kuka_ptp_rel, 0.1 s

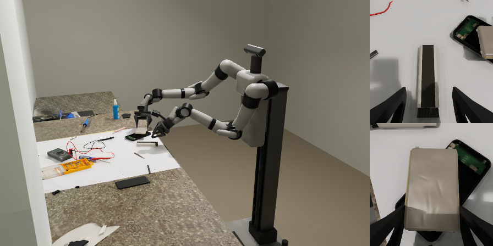R joints -26 38 -4 -74 -4 9 -82, 610 -298 49, 22 63 -75, 94 -34 0, 60. L joints 4 -20 -33 -106 -7 66 14, 581 -109 69, 73 -26 -63, -33 -94 0, 52. Torso joints 680. Base. Camera 974 1690 807, -29 -89 -34, -95 30 0

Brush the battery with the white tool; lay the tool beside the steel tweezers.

R: PTP_REL {A1 -0.08, A2 -0.13, A3 0.00, A4 0.00, A5 0.00, A6 0.00, A7 -0.01}
R: GRIP(49.3)
L: PTP_REL {A1 0.00, A2 0.00, A3 0.00, A4 0.00, A5 -0.20, A6 0.00, A7 -0.06}
